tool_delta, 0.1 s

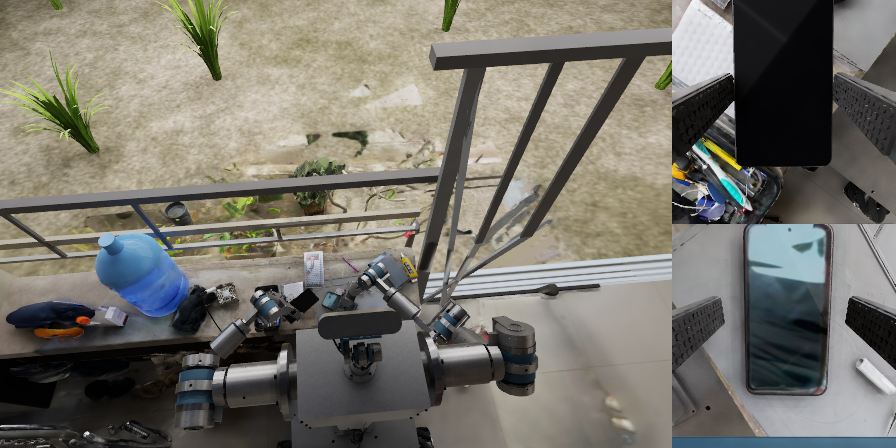R -17 1572 564, -28 95 12, 41 0 91, 92. L -199 1520 526, 25 94 22, 68 -1 -73, 76. Camera 1602, -2 85 53, 100 2 0

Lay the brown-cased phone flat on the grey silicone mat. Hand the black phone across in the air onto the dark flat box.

R503500489504502487501 L500500500500500500460
